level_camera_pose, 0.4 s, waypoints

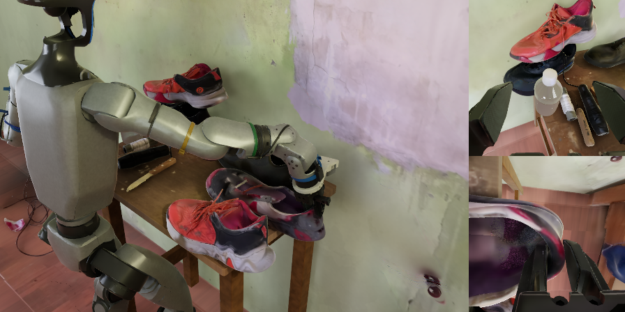R 175 707 868, 26 95 14, 79 -13 -60, 17. L -380 574 1273, 87 29 40, 44 -7 -90, 82. Camera 785, 0 54 84, 100 0 0
R544677467526595514579487440017 L405643568587529540544493410082

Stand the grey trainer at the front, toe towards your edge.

R543668466527596512579485440000
